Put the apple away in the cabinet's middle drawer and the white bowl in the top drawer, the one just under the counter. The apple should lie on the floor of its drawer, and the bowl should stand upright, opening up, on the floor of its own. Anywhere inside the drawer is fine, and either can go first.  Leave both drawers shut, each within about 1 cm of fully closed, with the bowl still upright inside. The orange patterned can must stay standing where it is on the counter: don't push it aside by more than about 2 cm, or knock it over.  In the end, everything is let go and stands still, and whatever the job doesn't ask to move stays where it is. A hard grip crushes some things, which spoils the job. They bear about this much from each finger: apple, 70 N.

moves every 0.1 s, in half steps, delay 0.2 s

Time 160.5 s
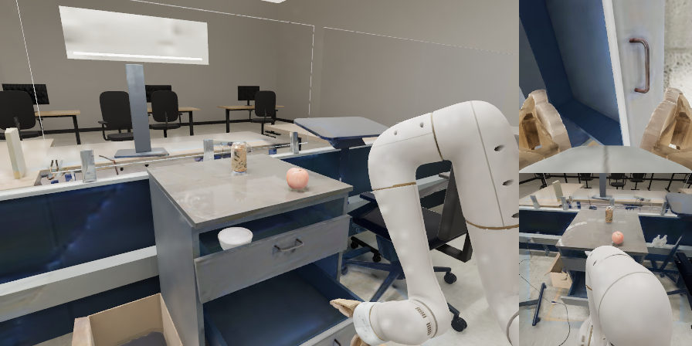C517 R557663419462569561478429567117e592523400

R495466516497508508500
R496468515495506506500
R498466516495506506500
R498466516495506506500
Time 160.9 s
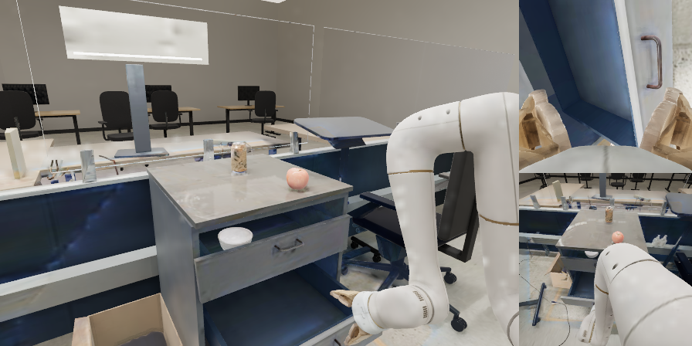C517 R557657421462570560482431570117e603517399

R497474513496506505500
R497474513498506503500
R497474513496506505500
R496468515495506506500
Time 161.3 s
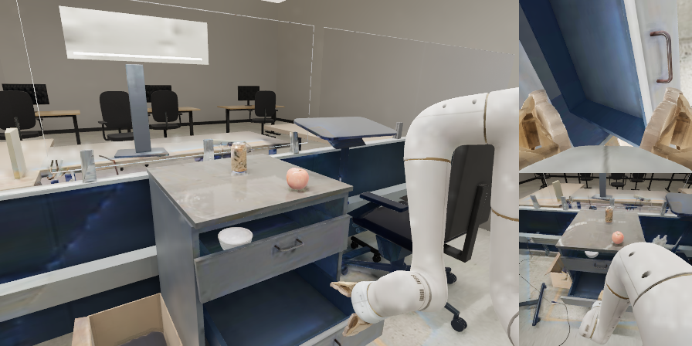C517 R556652423462571559486432573117e613514398

R498468516496506505500
R498466516496508505500
R498466516495508506500
R498466516495506506500
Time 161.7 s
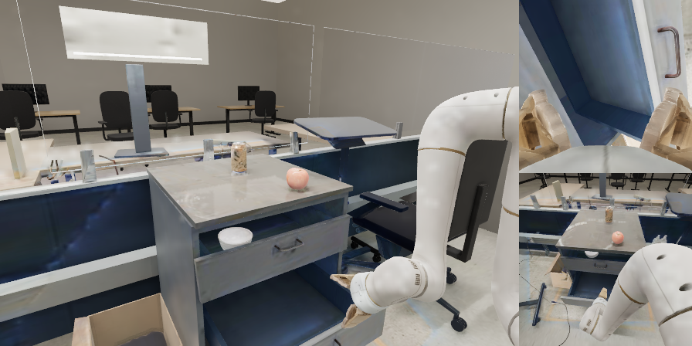C517 R556647426463572558490435575117e622511397

R498468516495506506500
R497476513496506505500
R497476513496506505500
R497472513495506504500
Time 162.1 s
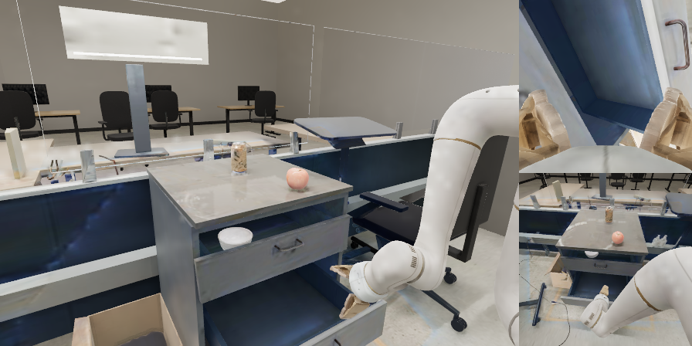C517 R555642428463573557495437577117e631510396

R499468514496508505500
R498466516496508505500
R498468516496506505500
R499468517495506506500
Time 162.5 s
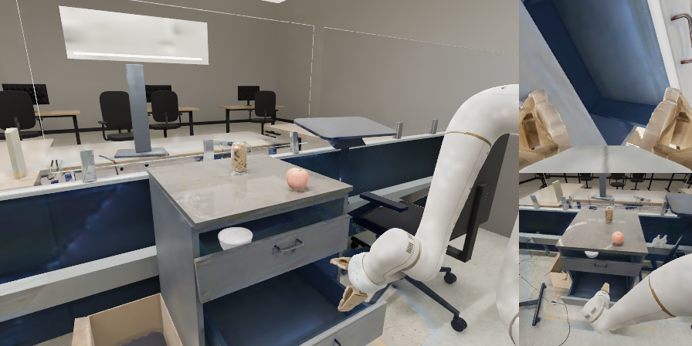C517 R555637430464574556499439579117e638509395

R501468516494506505500
R499466517494508505500
R497476513496506505500
R499478512498506503500
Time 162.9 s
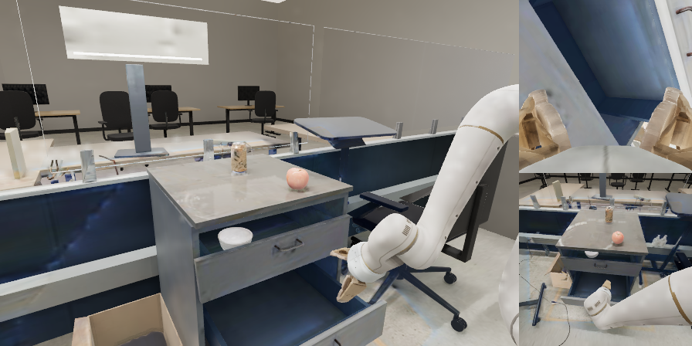C517 R555632432464576554503443582117e644509394

R499474512498506503500
R498466516495506506500
R499466517495506506500
R501466518496508505500
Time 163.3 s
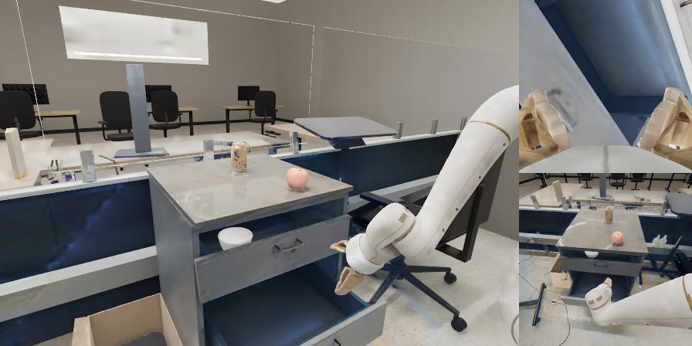C517 R554628434464576553507445583117e648509393

R498468516496508505500
R499468517496508505500
R501468516495508504500
R500476513498506503500
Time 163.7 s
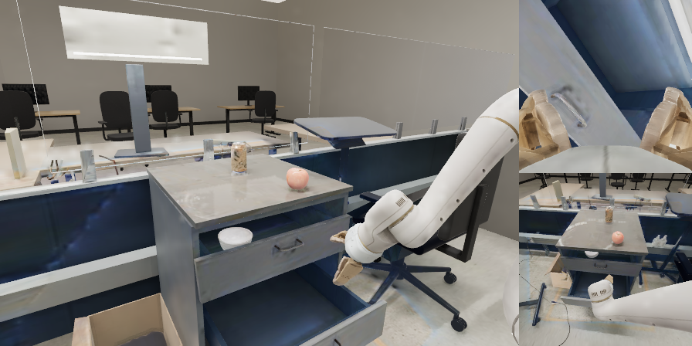C517 R554622437464577552511448585117e653509392

R499476514498506503500
R501472516496506505500
R501468518496506505500
R502468517496506505500
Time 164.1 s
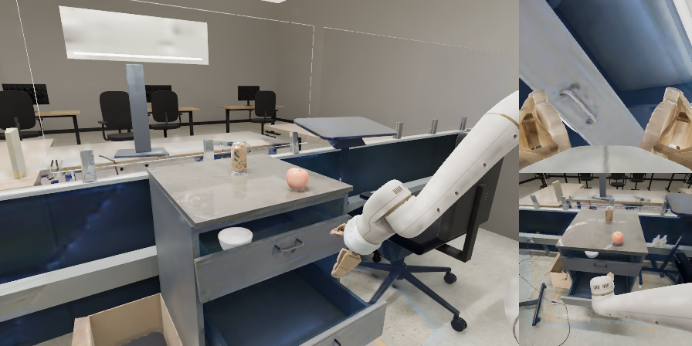C517 R553618439465578551515451586117e655509391

R501468516495508504500
R499466517495508504500
R499466517496508505500
R501468518496508505500
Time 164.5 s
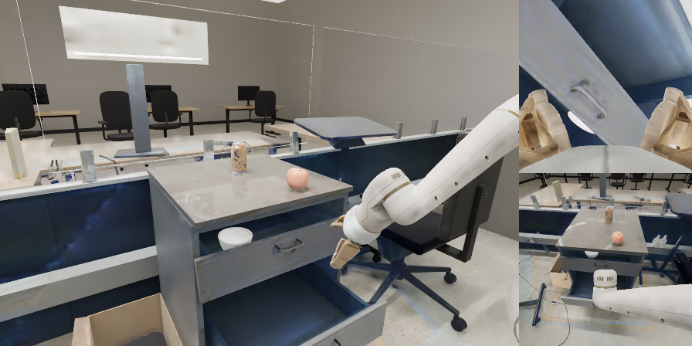C517 R553612441465580550519454587117e658509390

R502476514498504503500
R502476514498504503500
R502472514498506503500
R501468516496508505500
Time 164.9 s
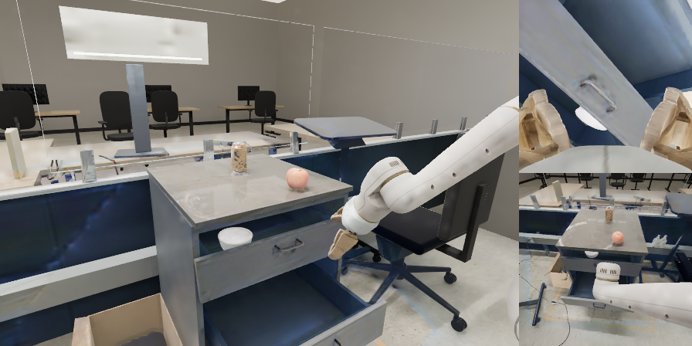C517 R552608443465580549523457587117e660509389

R501468516495508504500
R502468517495508504500
R501468518496508505500
R501470518498508503500
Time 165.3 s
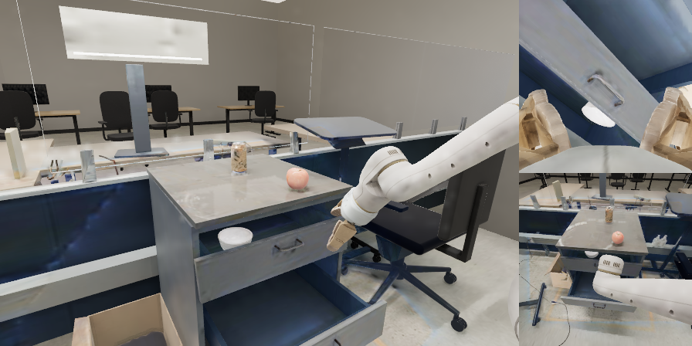C517 R552602445466581547528461588117e661509389

R502470517496506502500
R501478511
R502480514498506503500
R501476516496508502500
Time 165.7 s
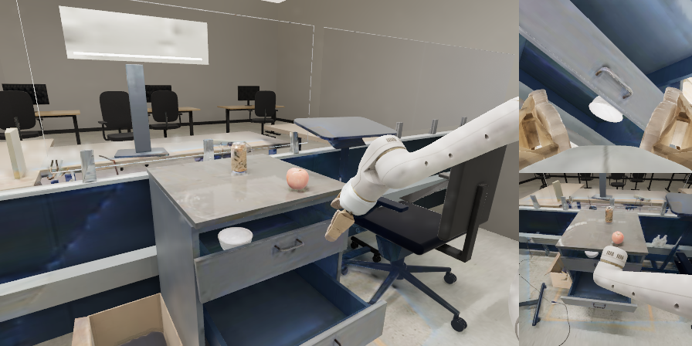C517 R552597448466582546532464588117e662510389

R501472518495508504500
R499472517495508504500
R503472520496508502500
R501472518496506502500
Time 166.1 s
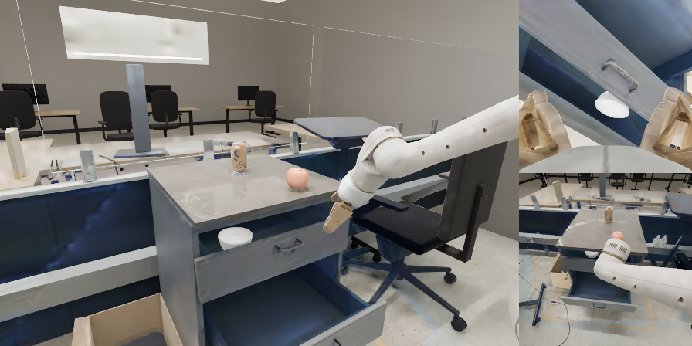C517 R551592450466583545536467587117e662510389

R501474518495506504500
R501474518495508504500
R502482514497506500500
R499482514497506500500
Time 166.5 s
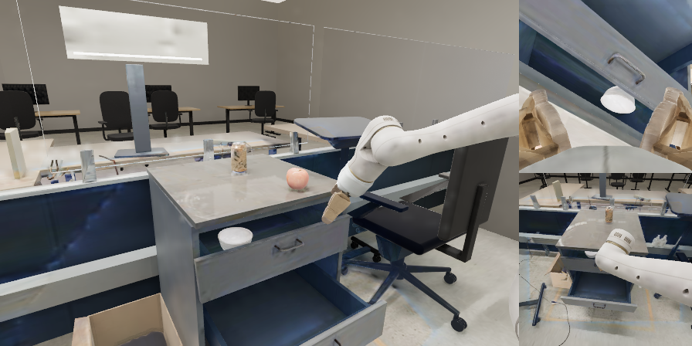C517 R551587453467584544541471587117e662510390

R498478519496506502500
R497476520495506504500
R497476520496508502500
R497476520496508502500
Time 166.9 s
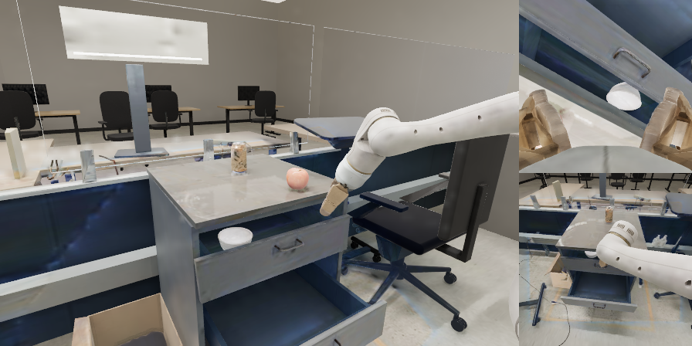C517 R550583455467584542544474586117e661509390

R495476519495508504500
R499476522496508502500
R499476522496506502500
R496484515
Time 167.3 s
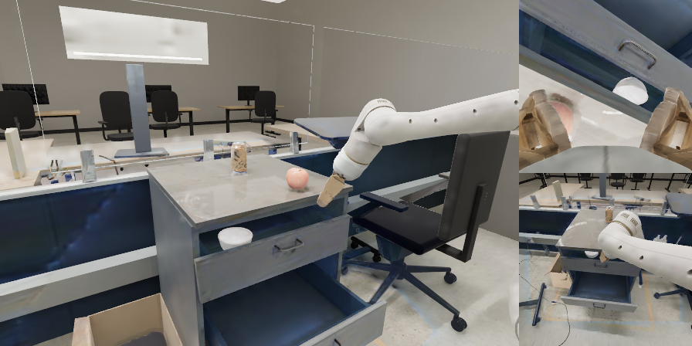C517 R550578459468585541549478584117e659509391

R497484518496506502500
R497482520494508501500
R496480525496508502500
R493482525496506502500
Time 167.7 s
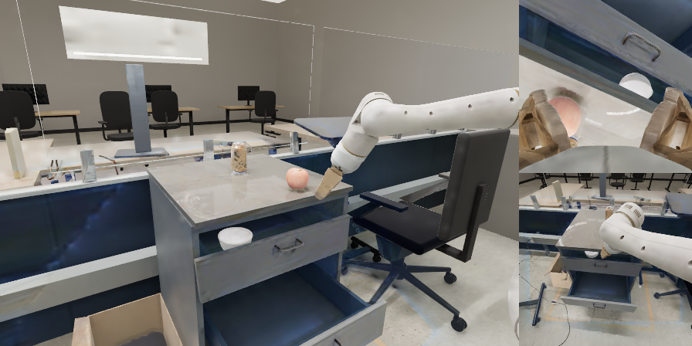C517 R549574462468586540553481583117e657509393

R495482524496506502500
R495480524496508502500
R495480524494508501500
R493482525493508502500
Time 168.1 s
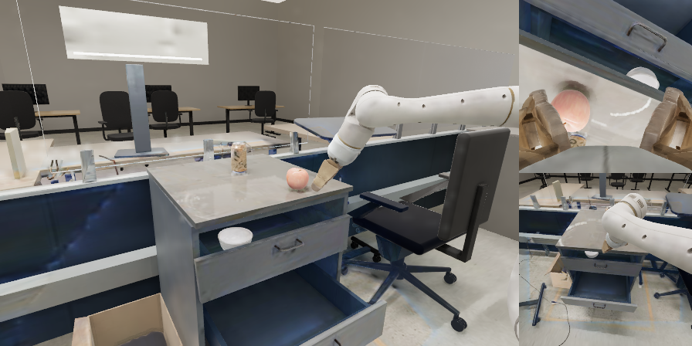C517 R547571466469587539557484581117e654509394

R495484526496508502500
R497484528496508502500
R492484527496506502500
R494486528496506502500
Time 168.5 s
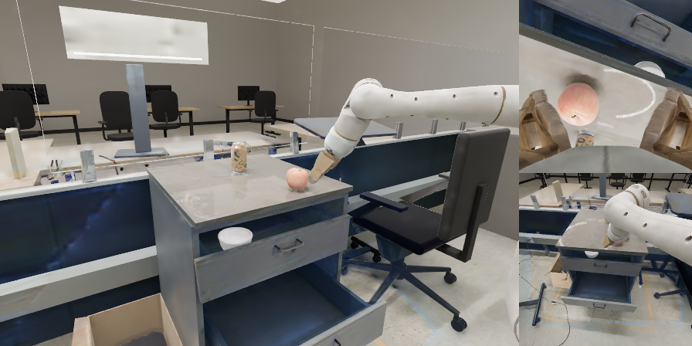C517 R546567471470588537561488578117e650510396

R494486528494508501500
R496490522497506500500
R493492522497506500500
R493490525496506502500
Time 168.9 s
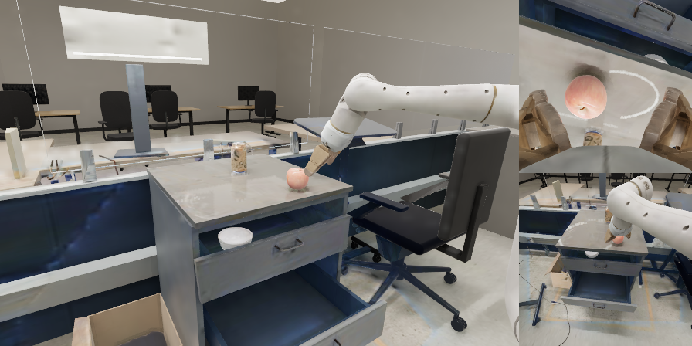C517 R544564476470589535565492576117e645510398

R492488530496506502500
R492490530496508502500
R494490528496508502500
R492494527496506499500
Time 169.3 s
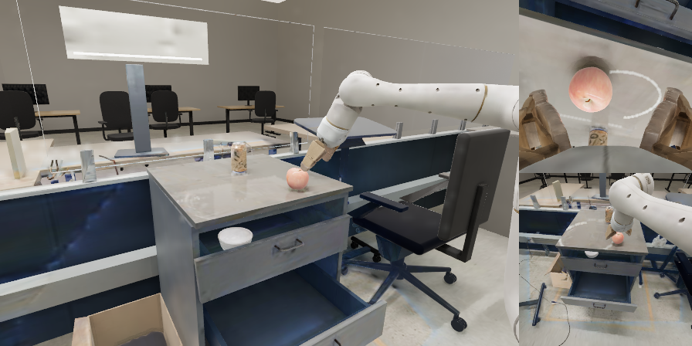C517 R543562480470589534568495573117e640511400

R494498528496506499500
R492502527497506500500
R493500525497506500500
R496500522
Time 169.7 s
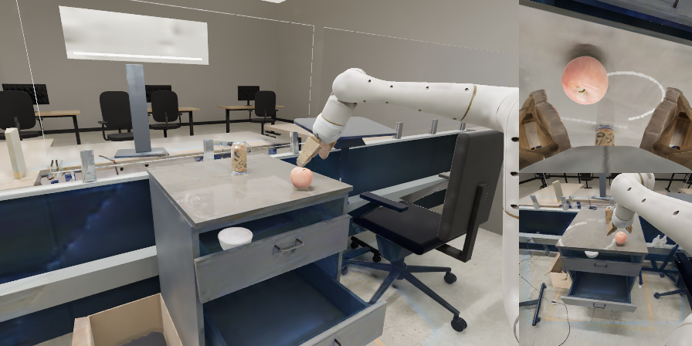C517 R540561485471590533571497571117e635512403

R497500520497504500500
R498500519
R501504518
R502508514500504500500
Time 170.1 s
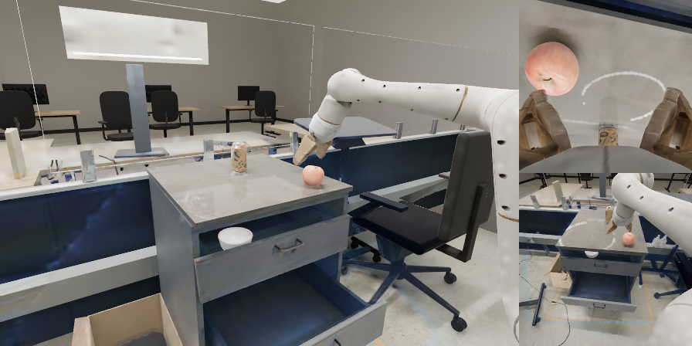C517 R538561488471590531573499569117e631513405

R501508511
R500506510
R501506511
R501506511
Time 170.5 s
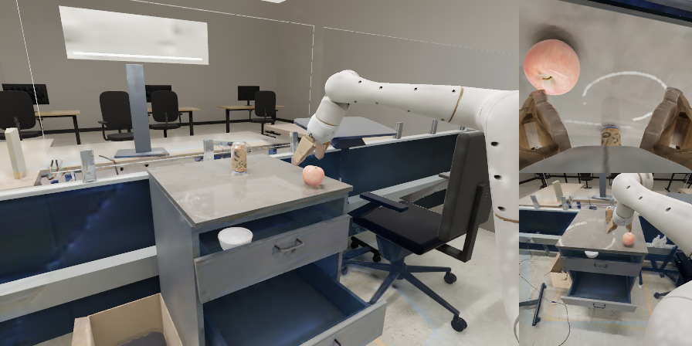C517 R538562490471590532574500568117e629513405

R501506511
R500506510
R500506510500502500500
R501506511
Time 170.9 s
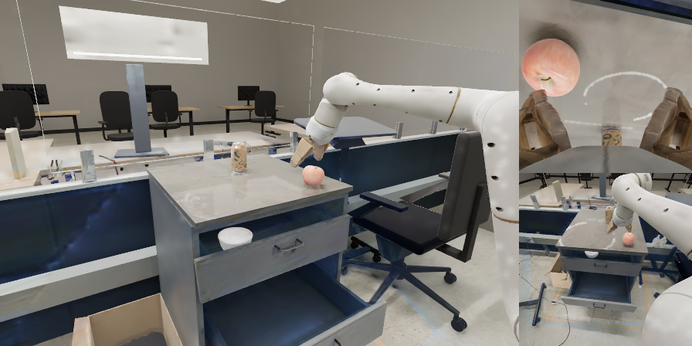C517 R537564491471590532574500568117e628514406

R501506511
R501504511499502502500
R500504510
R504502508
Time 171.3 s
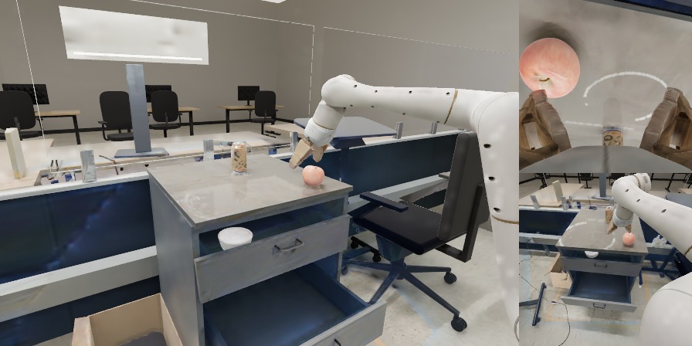C517 R536565492471591531574500567117e627514407

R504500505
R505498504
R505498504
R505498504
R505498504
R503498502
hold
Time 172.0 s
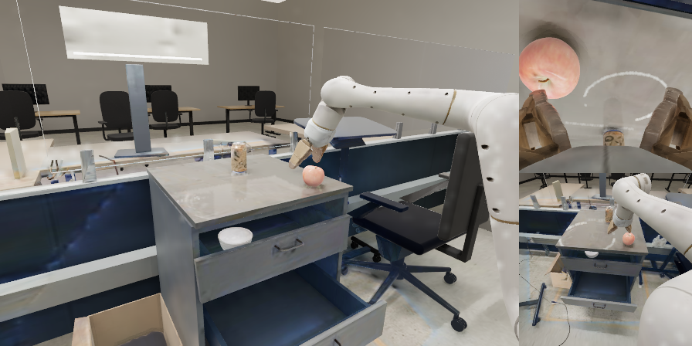C517 R536566493471591531574501567117e626515407

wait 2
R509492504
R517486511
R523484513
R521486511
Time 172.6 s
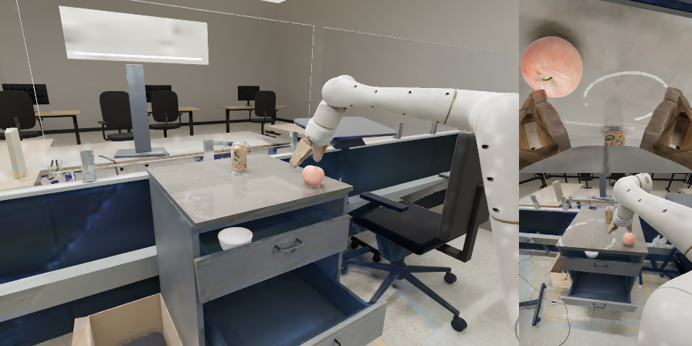C517 R537565494471590531574501567117e627515407

R523492510
R527498511
R529500512
R529498512
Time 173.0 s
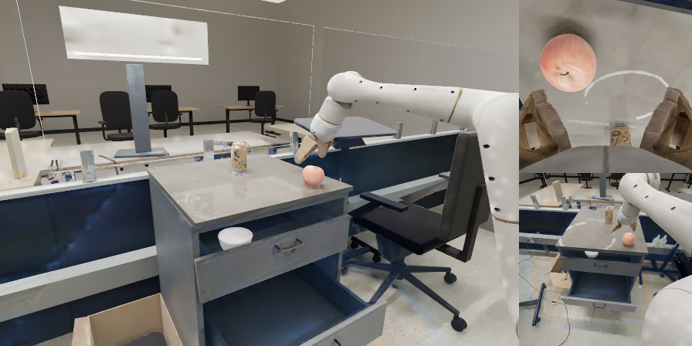C517 R542562496471590531574501567117e628515407

R524496508
R523502510
R524506511
R527510513
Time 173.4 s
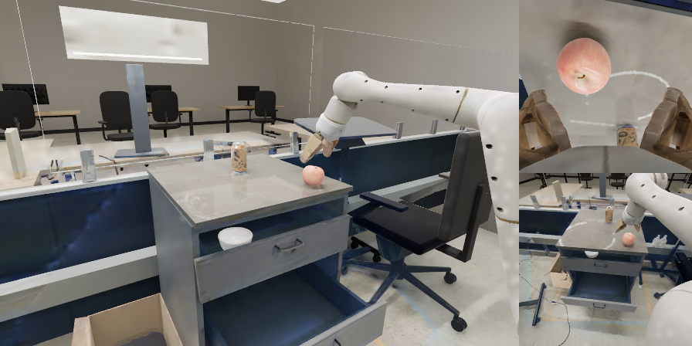C517 R546562499471590531574501567117e631515407

R526512512
R513520513
R500528510
R494534508
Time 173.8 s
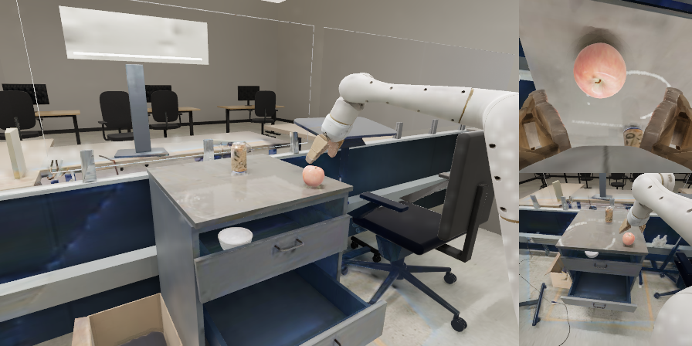C517 R552563501471590532575501567117e633515407

R496532509
R497524508
R494524505
R491528506
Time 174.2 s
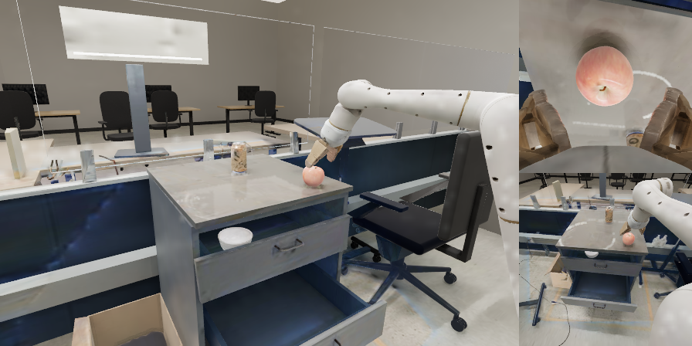C517 R551568504471590532575501567117e632515408

R490534507
R490534507
R491528506
R491528506
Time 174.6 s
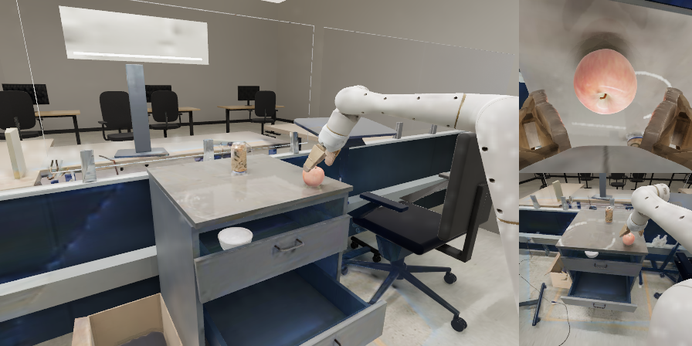C517 R550572505471590532575501567117e631516410

R491530506
R490534507
R492530507
R492530507
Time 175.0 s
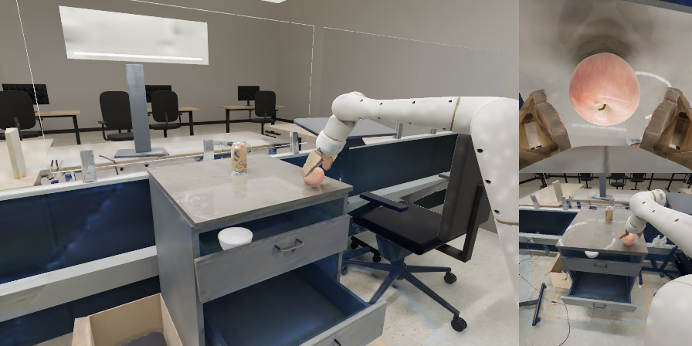C517 R548577507471590532575501567117e630517411

R492528507
R493520502498500499460
R498510499498500499460
R498504499498500499460
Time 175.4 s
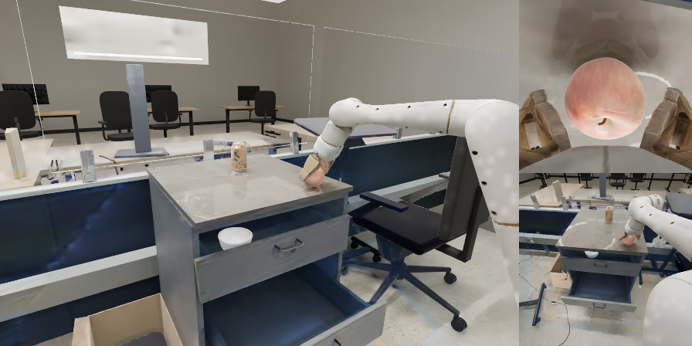C517 R547582509471590532575501567110e628519412

R497504498498500499474
R497504498500500500478
R498504496500500500480
R498504496500500500480
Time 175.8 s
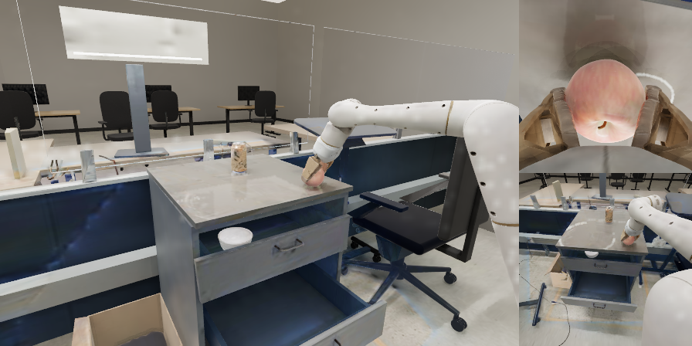C517 R547582509471591531575501567079e628519413

R500502497498500499481
R499490494
R499480494
R500474497
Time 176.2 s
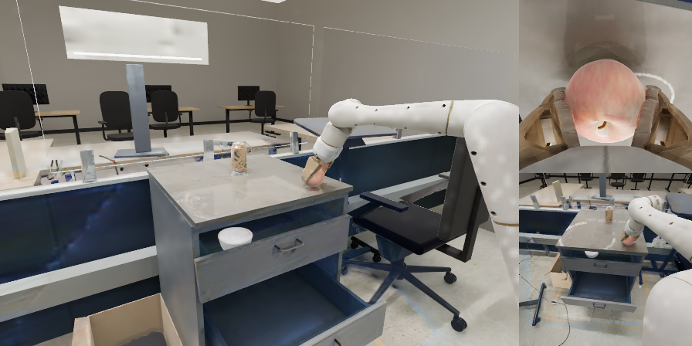C517 R547582508472591531575501566078e628519413

R503470492
R505468484
R506468479
R504470478
